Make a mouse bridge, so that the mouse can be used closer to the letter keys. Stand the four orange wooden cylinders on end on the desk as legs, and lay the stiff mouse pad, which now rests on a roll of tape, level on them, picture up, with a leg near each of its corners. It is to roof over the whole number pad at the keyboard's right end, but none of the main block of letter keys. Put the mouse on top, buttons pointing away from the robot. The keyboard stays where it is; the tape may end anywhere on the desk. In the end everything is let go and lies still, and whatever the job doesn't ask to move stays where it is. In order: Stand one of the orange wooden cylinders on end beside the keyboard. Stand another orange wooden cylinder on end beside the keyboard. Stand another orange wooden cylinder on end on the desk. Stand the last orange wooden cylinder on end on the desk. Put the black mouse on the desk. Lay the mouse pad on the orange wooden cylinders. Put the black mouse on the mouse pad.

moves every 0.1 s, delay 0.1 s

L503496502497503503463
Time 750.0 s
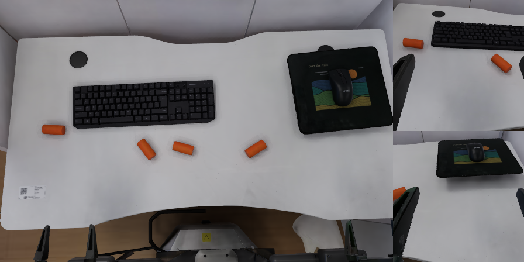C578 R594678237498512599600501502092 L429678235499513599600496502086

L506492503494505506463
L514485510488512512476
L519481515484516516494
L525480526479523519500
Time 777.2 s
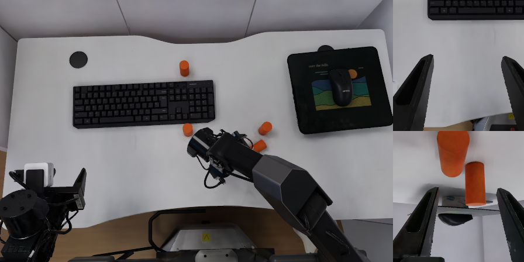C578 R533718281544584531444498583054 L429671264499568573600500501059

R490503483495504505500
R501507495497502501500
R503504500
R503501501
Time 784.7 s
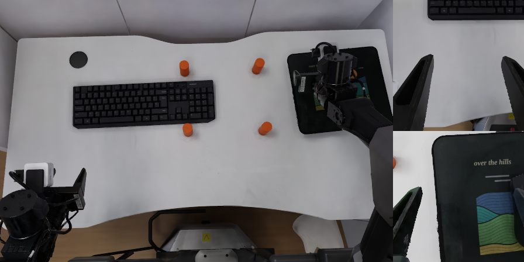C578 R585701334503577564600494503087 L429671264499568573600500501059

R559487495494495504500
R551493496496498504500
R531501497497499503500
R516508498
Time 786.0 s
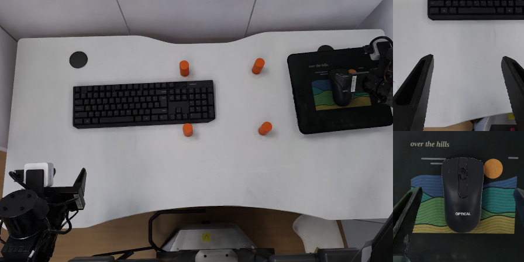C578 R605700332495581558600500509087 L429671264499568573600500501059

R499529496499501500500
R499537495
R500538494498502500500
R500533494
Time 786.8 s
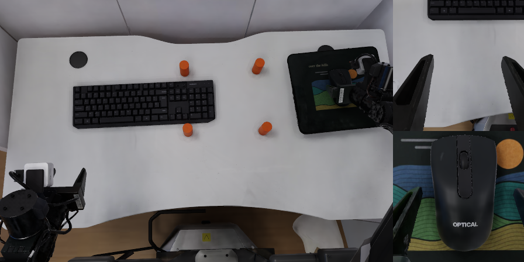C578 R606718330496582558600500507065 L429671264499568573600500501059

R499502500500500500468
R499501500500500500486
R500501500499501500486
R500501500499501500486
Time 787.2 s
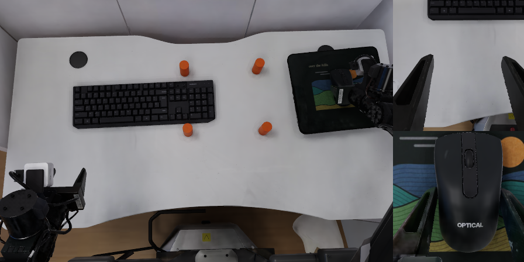C578 R605718330496582558600500507057 L429671264499568573600500501059

R499493499
R498484498
R487472486
R478461477501500501490
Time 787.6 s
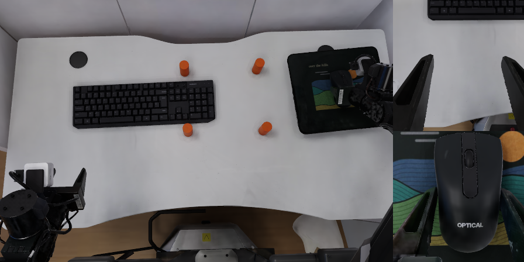C578 R604715327497583555600500506057 L429671264499568573600500501059

R463465462500499501490
R456478450498500500490
R450493443
R450498443
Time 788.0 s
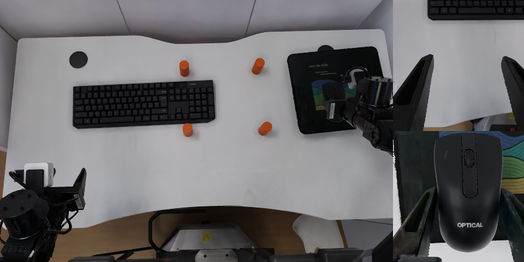C578 R589707310497584554600501505057 L429671264499568573600500501059

R451505443
R451509443
R453515446501498500490
R455519447502497500490
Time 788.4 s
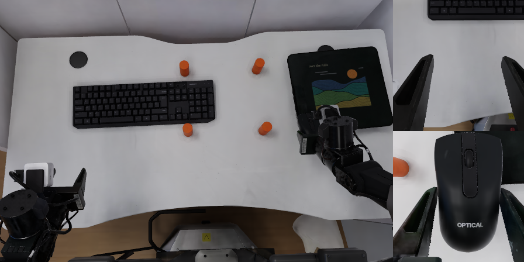C578 R571711289498584555600500504057 L429671264499568573600500501059

R460524454502497500490
R465527459502497500490
R474529469
R480531474500497499490
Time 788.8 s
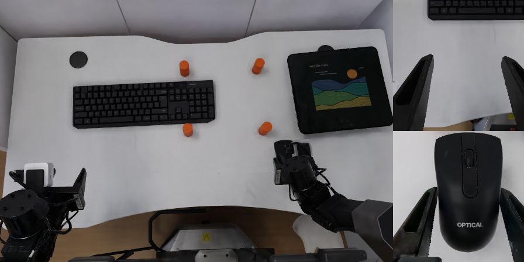C578 R557722272496582558600501505057 L429671264499568573600500501059

R488527485
R493525490
R498518496
R499512498
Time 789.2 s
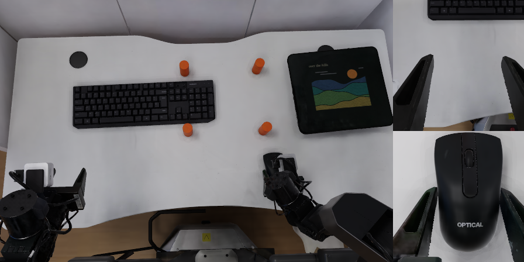C578 R555731269496582557600500507057 L429671264499568573600500501059

R500505500
hold
hold
hold
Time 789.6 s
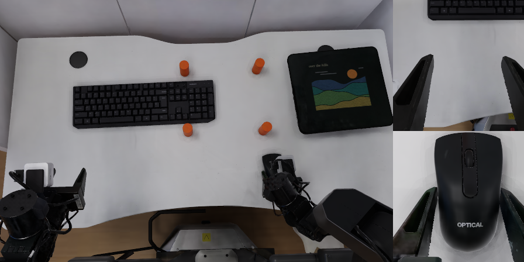C578 R555731269496582557600500507057 L429671264499568573600500501059

R500500500500500500530
R500499501500500500530
R500492499500501500522
R501485498
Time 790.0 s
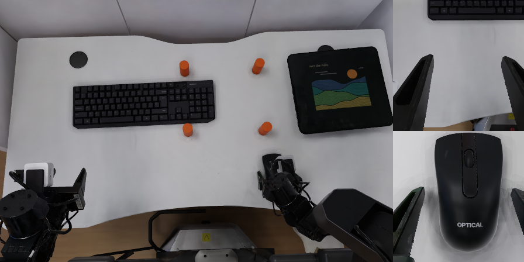C578 R556731268497582557600500506085 L429671264499568573600500501059

R506472501503508506500
R512464504505516512500
R521467510507525518500
R529474515508531521500
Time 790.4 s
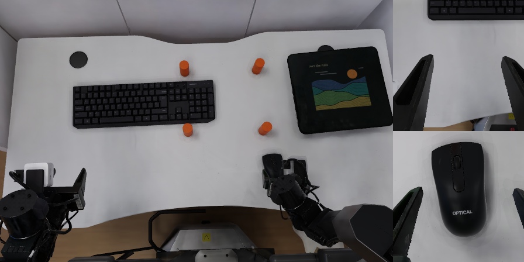C578 R559719269496578562598516486085 L429671264499568573600500501059

R534483516509533522500
R535487517510534523500
R535491517510533524468
R535492518510533524468
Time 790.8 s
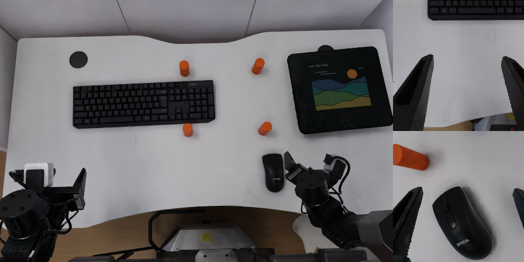C578 R573713277504568573564554446065 L429671264499568573600500501059

R536494518511532524480
R536496519512531524500
R536500518512530523500
R534502519512528522500
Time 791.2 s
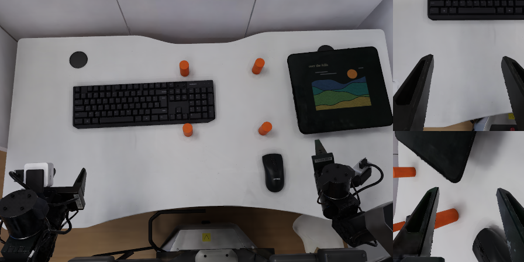C578 R584711285513559580520577440054 L429671264499568573600500501059

R529505518510523518500
R526507517509518514500
R517509514505511508500
R511511511502505504500
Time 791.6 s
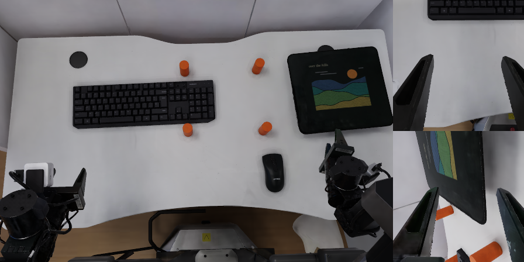C578 R594714291522553582488585449054 L429671264499568573600500501059

R504507507
R503503503
hold
R501499501
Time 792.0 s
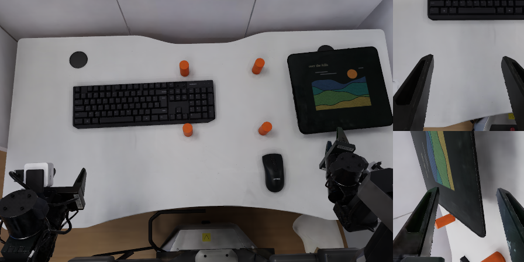C578 R595715292522553582487585449054 L429671264499568573600500501059

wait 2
R503504509
R505508516
R508515526
R510520532
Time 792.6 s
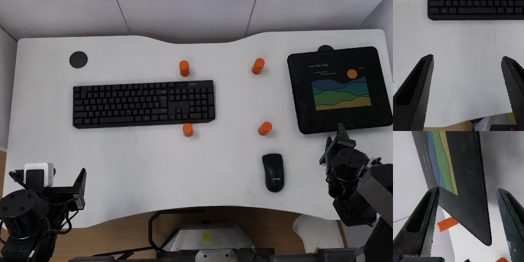C578 R596718300521552583486585450054 L429671264499568573600500501059

R510519527
R508514518
R503507508
R501503503
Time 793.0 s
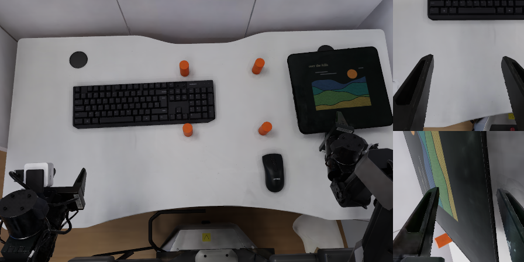C578 R598722306522552583485585450054 L429671264499568573600500501059

hold
hold
hold
hold
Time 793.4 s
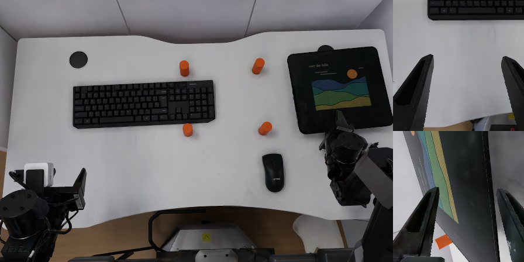C578 R598722306522552582486585450054 L429671264499568573600500501059

R500498499501500499473
R499496498502500499473
R499490498503500499481
R499484498504500498494
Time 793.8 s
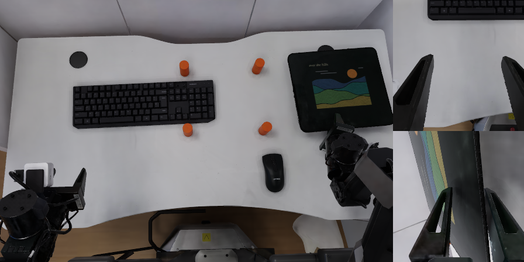C578 R599722306523551583486586451026 L429671264499568573600500501059

R500478501505500498491
R499475503506500498493
R499476504506500498489
R499479505505500499493
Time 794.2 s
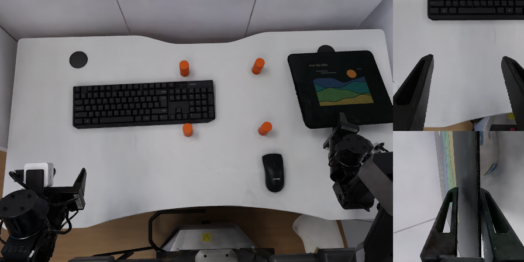C578 R600713307524544586489590457015 L429671264499568573600500501059

R499483504504500499493
R500484505504499499500
R496479503503499499491
R492473501503500499494
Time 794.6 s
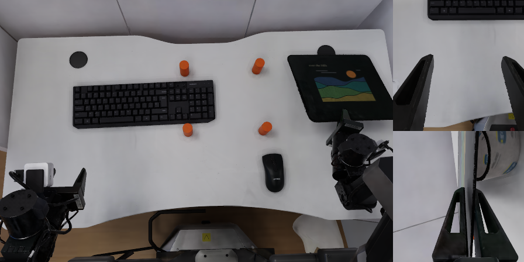C578 R600708308525541588490591461002 L429671264499568573600500501059

R473471499504500497500
R455472499507499496500
R439480498507496497500
R435487497507497497499
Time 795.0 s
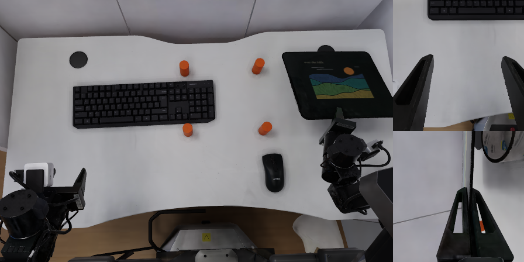C578 R584699306529533590496594466002 L429671264499568573600500501059

R432491498508498498499
R431496497507498498499
R432498496507498499499
R432499496507498500499
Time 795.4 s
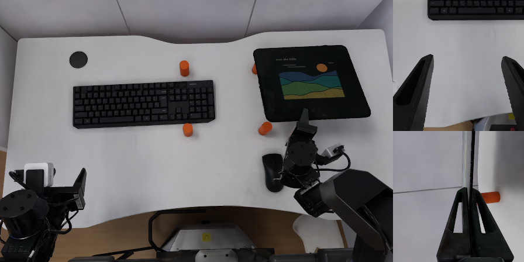C578 R560698305530524592500597474002 L429671264499568573600500501059

R432500496507499500499
R432502495506499501499
R433504494506499502499
R434505494505500502499
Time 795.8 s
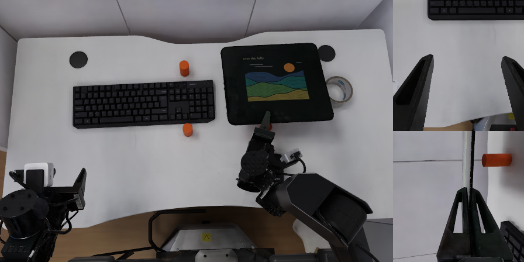C578 R539699304531518593500598481002 L429671264499568573600500501059

R438507494505500502499
R441508494504500502499
R452511495503500503499
R461512495502500502499
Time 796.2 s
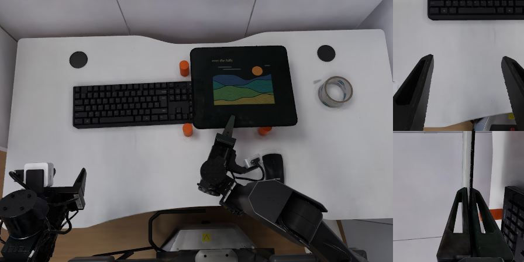C578 R518703302531514594498599486002 L429671264499568573600500501059

R478511497
R488511498
R495506498
R497500498
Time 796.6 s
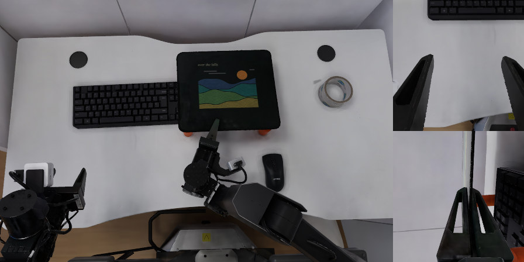C578 R512708301532514594498599486002 L429671264499568573600500501059

R498497498
R498496498
R498496498
R498496498
R499497499
R499498500
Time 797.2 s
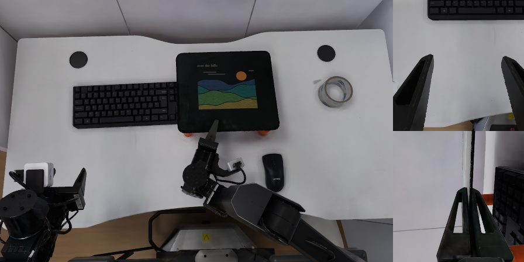C578 R512707301532513594497599487002 L429671264499568573600500501059

hold
hold
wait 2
R501502499500499500499
R502505498
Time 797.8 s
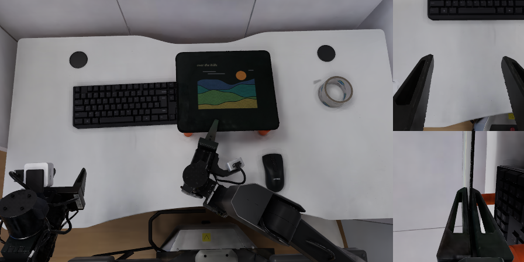C578 R512707301532513594496599488002 L429671264499568573600500501059

R502509499
R501512500
R500511500
R501510500
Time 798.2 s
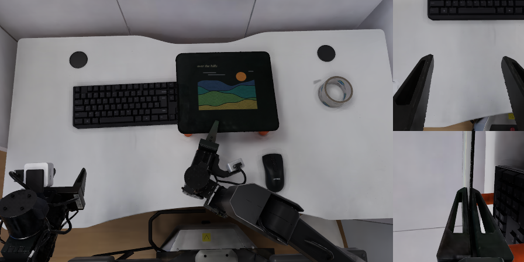C578 R512709300531513594496599487002 L429671264499568573600500501059

R501510500500499500514
R501510501500499500506
R501513500
R501516500
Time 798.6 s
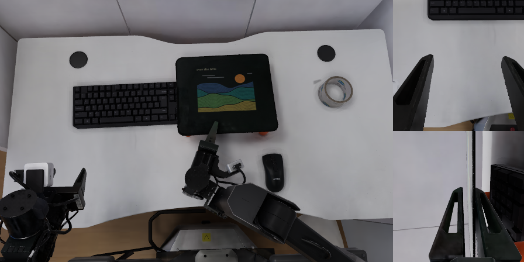C578 R512712300530513594496599488005 L429671264499568573600500501059

R501517500
R501516500
R501514500
R501513501
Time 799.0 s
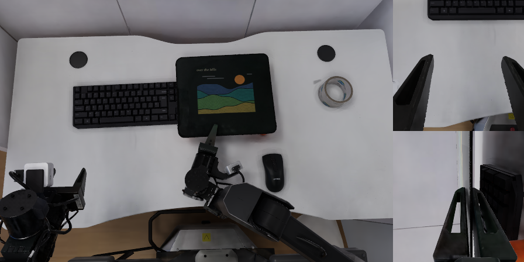C578 R512717299530513594496599488005 L429671264499568573600500501059

R500510501
R500508501
R501507501500500499524
R501506501500500499524
